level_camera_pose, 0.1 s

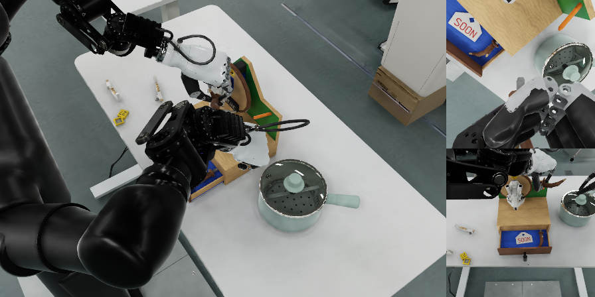R 23 708 547, -27 50 82, 93 34 9, 33, tips -67 130 181, -67 178 195, -65 125 143, -84 131 130, -103 137 119. L -19 703 651, 21 95 -24, 97 -22 -4, 13, tips 38 118 194, 42 166 208, 45 124 154, 66 127 145, 87 134 139. Camera 998, 0 81 59, 100 0 0
R506677387473550582593534509033t500500500i500500500m500500500r500500500l500500500 L495676413521595476597478496013t500500500i500500500m500500500r500500500l500500500

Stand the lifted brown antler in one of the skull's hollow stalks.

R499668389485534593589545498029 L495676413521595476597478496000
